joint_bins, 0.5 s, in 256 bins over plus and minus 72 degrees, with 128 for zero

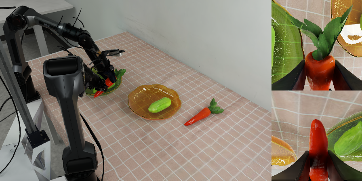R joints 65 101 -63 -43 40 -100, 265 15 99, 57 13 -81, -22 98 0, 23. L joints -34 98 -67 -16 36 -33, 320 29 111, 27 -37 -89, 8 -91 40, 35. Camera -119 -715 723, 49 62 -62, 79 -62 0

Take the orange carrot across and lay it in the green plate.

128 128 129 127 128 129 123 128 128 128 128 128 128 0
